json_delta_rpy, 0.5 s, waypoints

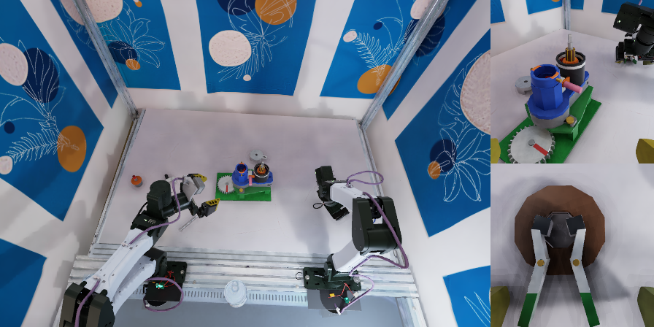R 291 -361 18, 22 -46 -86, -89 -45 2, 85. L 233 135 201, 55 -80 -24, -82 -57 0, 88. Camera -165 18 991, 55 0 -84, 4 -100 3

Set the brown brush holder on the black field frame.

{"right": {"position": {"x": 3.5, "y": 2.6, "z": -2.3}, "rotation": {"roll": 1.3, "pitch": -0.6, "yaw": 0.5}}, "left": {"rotation": {"roll": 0.0, "pitch": 0.1, "yaw": 0.0}}}
